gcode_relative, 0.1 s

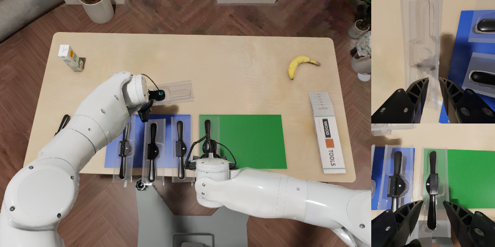R 409 -27 60, 35 -2 -94, 5 -100 4, 43. L 607 208 53, 25 -2 -97, -95 -21 -24, 21. Camera 293 32 854, 29 3 -96, 7 -100 -1

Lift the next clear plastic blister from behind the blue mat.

T1 G91 G1 X-1.0 Y0.1 Z6.7 A-0.1 B-0.2 C1.3 S64.2
T2 G91 G1 X0.0 Y0.0 Z0.0 A0.0 B0.0 C0.0 S12.1
